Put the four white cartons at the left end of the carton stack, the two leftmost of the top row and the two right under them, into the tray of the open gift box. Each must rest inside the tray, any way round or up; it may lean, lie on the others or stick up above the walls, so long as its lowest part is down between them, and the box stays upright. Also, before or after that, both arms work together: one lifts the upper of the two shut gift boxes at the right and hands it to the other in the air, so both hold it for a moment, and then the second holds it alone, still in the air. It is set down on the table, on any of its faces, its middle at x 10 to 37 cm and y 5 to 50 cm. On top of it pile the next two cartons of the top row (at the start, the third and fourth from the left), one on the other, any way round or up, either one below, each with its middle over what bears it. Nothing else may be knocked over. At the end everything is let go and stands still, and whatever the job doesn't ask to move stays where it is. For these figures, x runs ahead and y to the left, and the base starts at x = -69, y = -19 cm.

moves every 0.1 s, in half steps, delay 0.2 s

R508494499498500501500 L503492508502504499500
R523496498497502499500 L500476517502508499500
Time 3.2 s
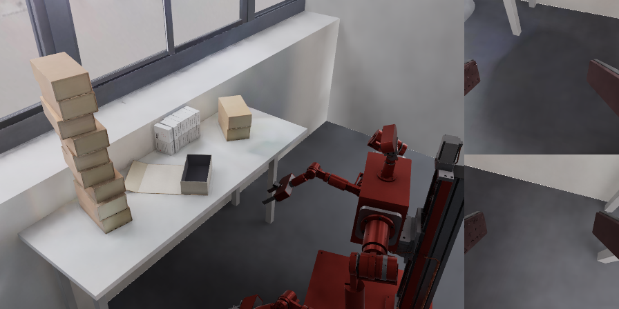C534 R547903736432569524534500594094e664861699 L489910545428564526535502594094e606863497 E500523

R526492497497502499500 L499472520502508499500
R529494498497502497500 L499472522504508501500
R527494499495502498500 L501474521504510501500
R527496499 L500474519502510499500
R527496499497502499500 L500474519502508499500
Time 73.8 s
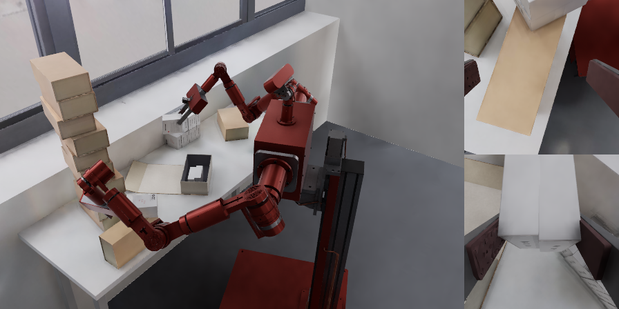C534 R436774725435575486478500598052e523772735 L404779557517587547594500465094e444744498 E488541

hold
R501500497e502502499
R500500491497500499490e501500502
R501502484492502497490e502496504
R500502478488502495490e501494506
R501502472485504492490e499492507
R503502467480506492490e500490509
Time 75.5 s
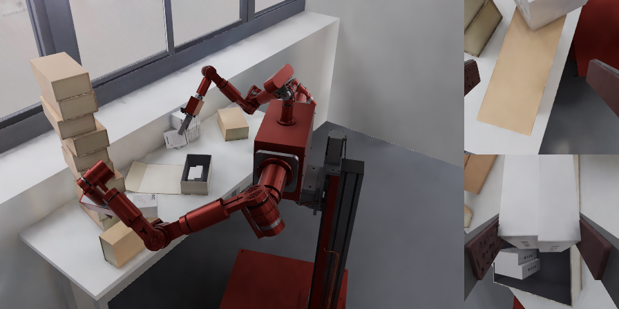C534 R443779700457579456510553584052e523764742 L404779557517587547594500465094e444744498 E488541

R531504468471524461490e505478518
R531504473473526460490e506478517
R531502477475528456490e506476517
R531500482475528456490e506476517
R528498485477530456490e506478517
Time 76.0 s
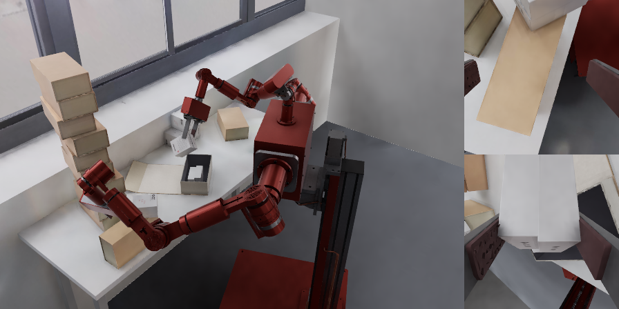C534 R451780692475578443551561561052e524759747 L404779557517587547594500465094e444744498 E488541

R526498489479530455490e506478517
R522496491481530458490e507478514
R520494494483530459490e508480516
R517494498484528461490e506480512
R515492499485526463490e506482512
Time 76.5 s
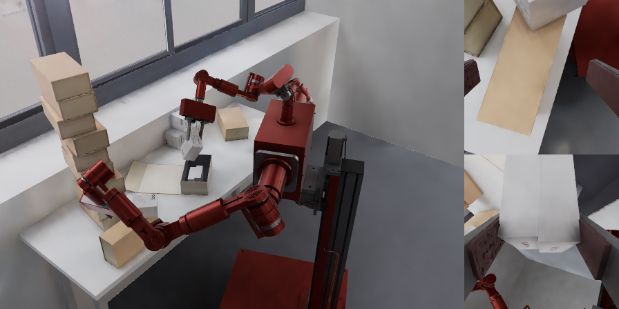C534 R458780688488573432586542529052e526753751 L404779557517587547594500465094e444744498 E488541

R513494503486524464490e505484511
R511494503488522468490e507486510
R508494503491520473490e507488510
R505494502493518477490e506490508
R504494503495514482490e503490505
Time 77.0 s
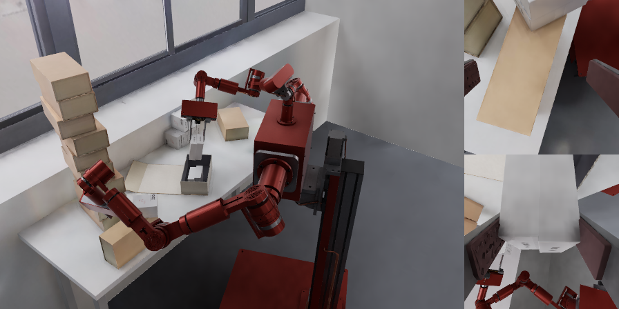C534 R461779688495567426599513504052e528749754 L404779557517587547594500465094e444744498 E488541

R504496503496508488490e502492504
R503496501496504493490e501496502
R500498500e500498500
hold
hold
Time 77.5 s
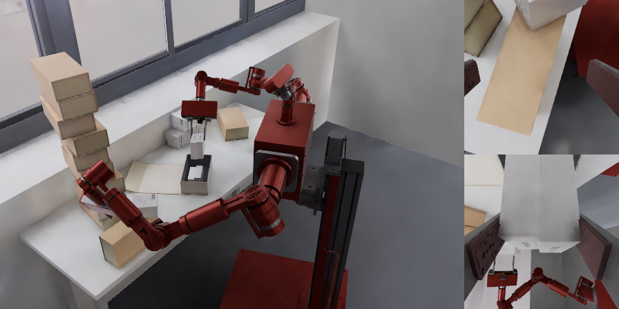C534 R462778689496564423600500494052e529748755 L404779557517587547594500465094e444744498 E488541

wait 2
R496550497e506522495
R495646496e517562485
R506670495e522572482
R511590495e514538488
R503518496
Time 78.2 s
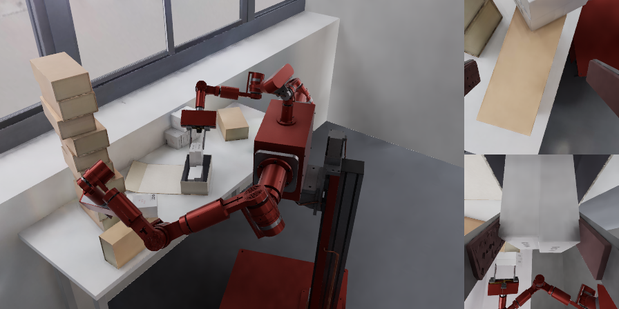C534 R461796689495564423600500494052e530753754 L404779557517587547594500465094e444744498 E488541

hold
hold
hold
hold
R500498500500500500522
R500498500500500500522
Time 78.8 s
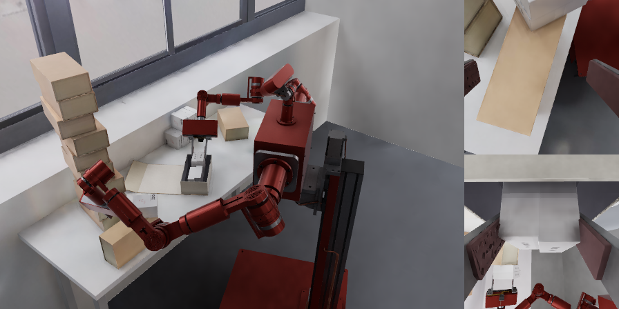C534 R462803688496564424600499494052e531758752 L404779557517587547594500465094e444744498 E488541

R500498500500500500516
hold
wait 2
R502470504
R501438506502502499500
R501424511503500501507
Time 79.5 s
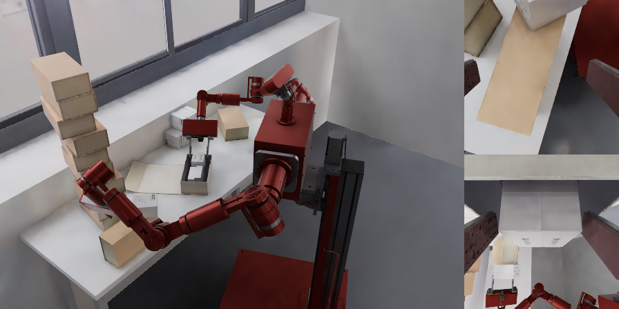C534 R462802688496564423600500494073e531757753 L404779557517587547594500465094e444744498 E488541

R500426513501500502507
R500448509
R500470504
R499486503
R501496502
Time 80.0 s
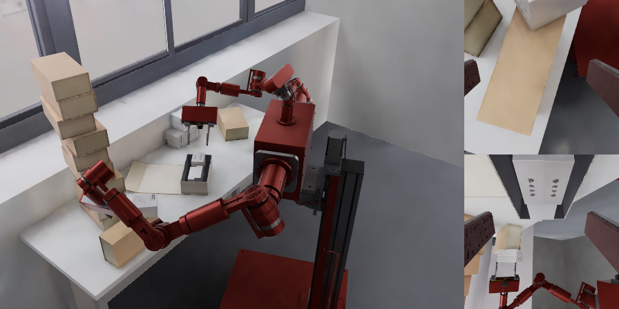C534 R461786690494565424600500493080e530750755 L404779557517587547594500465094e444744498 E488541

hold
hold
hold
hold
hold
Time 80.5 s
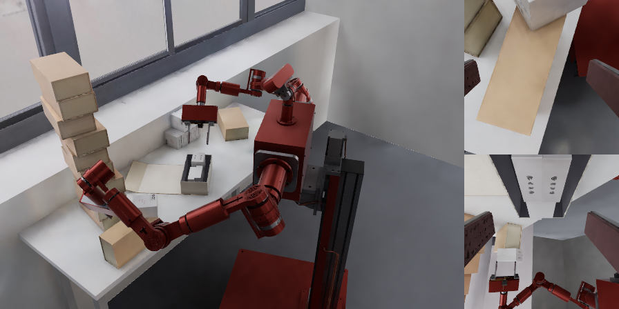C534 R462785691495565424600500493080e530750755 L404779557517587547594500465094e444744498 E488541

hold
hold
hold
hold
hold
